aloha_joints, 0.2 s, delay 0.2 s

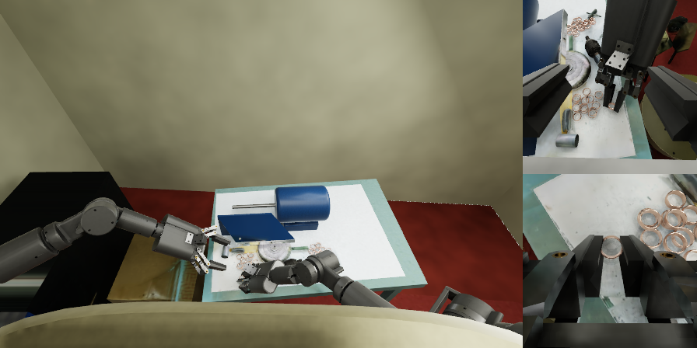R joints -71 100 49 -48 26 38 -35, 452 78 23, 27 51 -82, 88 -47 0, 14. L joints -109 -63 142 -102 -65 55 55, 447 120 209, 2 -75 -67, -99 5 -10, 61. Torso joints 433. Base. Camera 115 -2 894, 69 3 -72, 3 -100 -1
[-1.901, -1.096, 2.477, -1.773, -1.131, 0.959, 0.957, 0.79, -1.233, 1.752, 0.854, -0.842, 0.458, 0.666, -0.607, 0.18, 0.433, 0.000, 0.000, 0.000]

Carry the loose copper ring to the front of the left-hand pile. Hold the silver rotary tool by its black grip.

[-1.901, -1.096, 2.477, -1.773, -1.131, 0.959, 0.957, 0.81, -1.236, 1.747, 0.848, -0.842, 0.460, 0.657, -0.603, 0.34, 0.433, 0.000, 0.000, 0.000]
